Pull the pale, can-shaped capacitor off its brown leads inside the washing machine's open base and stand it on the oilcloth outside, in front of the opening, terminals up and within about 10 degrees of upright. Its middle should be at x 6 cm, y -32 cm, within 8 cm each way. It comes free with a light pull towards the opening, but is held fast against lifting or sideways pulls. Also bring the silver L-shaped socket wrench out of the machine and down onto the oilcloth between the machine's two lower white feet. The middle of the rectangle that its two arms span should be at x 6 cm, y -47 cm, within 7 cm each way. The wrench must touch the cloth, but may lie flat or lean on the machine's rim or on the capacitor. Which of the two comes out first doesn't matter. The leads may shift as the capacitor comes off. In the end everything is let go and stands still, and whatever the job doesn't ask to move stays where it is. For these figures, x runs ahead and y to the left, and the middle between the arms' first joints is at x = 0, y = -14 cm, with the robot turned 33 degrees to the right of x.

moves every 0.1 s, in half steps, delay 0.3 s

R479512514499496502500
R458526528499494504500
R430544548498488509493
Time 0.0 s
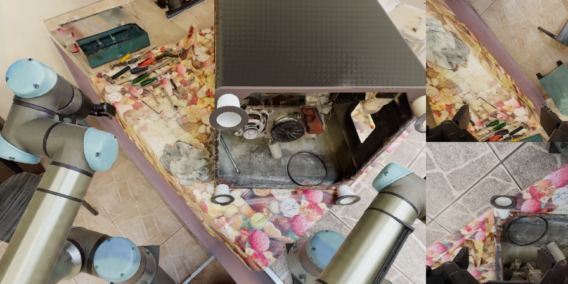C555 R635682332496587548400498495087 L406656379496589545400497496087

R416554558498486509493
R403560564497484511489
R401560564496486509495
R403560562496486509491
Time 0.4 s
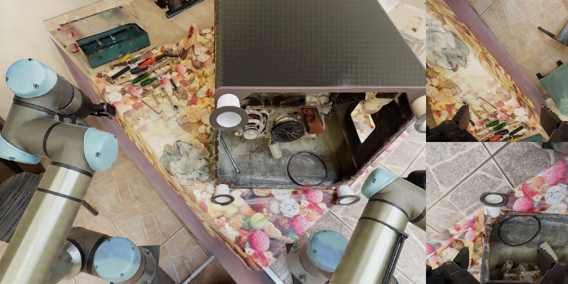C555 R626687338491588547401495490083 L406656379496589545400497496087

R401562562498486507500
R400562558498486507492
R398562559497488505500
R399562556497488503493
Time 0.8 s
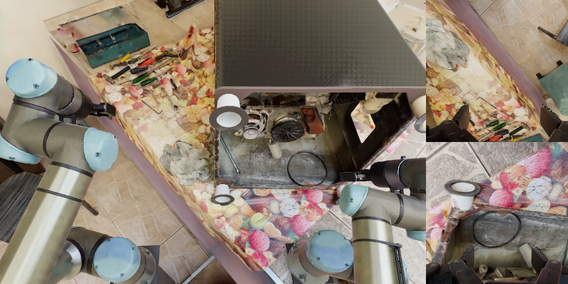C555 R608698350481588544402488481073 L406656379496589545400497496087

R399564554497490503500
R398564553496490501493
R396562551498492501500
R393560550498492499493
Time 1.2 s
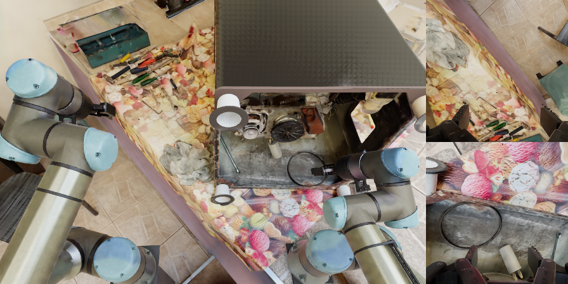C555 R587711362474588541405485473063 L406656379496589545400497496087

R393558550499494498500
R391556548499494496493
R389554549501494496500
R388550547501496496493
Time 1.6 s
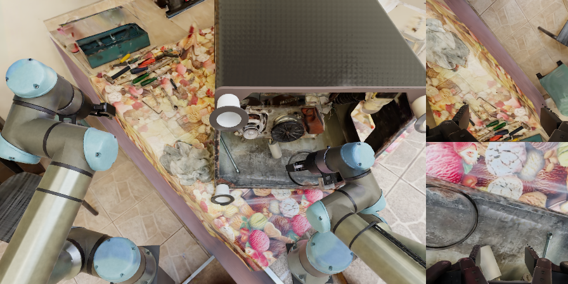C555 R568722372473588538406485468056 L406656379496589545400497496087

R389548549503496495500
R387544549503498497492
R385544548505496496500
R386540546505498495492
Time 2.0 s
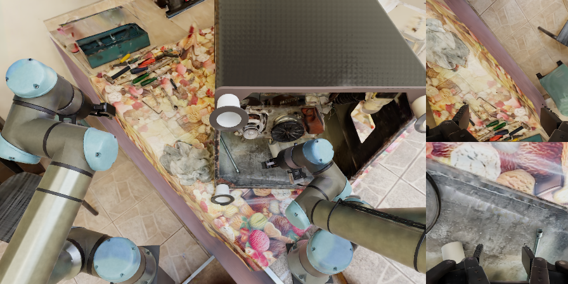C555 R550731380474589538407487466051 L406656379496589545400497496087

R390538544505498495500
R412528536503500495495
R433522527
R466510513
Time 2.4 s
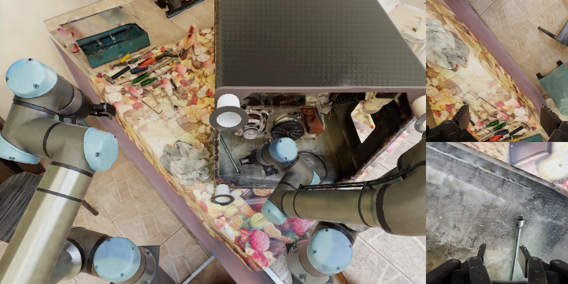C555 R527739389476588541407492464040 L406656379496589545400497496087

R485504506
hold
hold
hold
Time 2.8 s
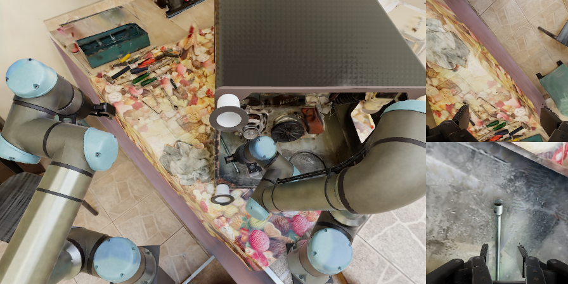C555 R518742393477588541407493464039 L406656379496589545400497496087

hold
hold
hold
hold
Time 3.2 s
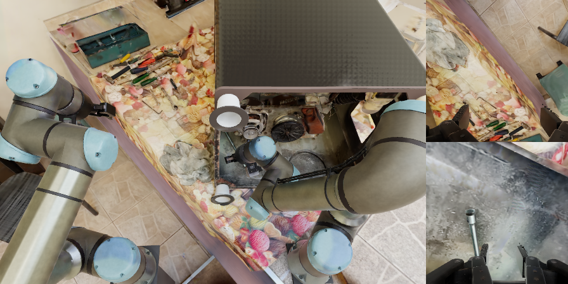C555 R518742393477588541407493464039 L406656379496589545400497496087

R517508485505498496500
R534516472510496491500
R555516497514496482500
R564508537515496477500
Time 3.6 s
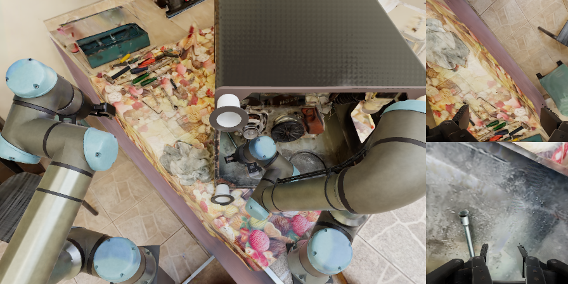C555 R518742393477588541407493463039 L406656379496589545400497496087

R545524558510498483489
R517542555506498490489
R498546540501500498488
R499534525
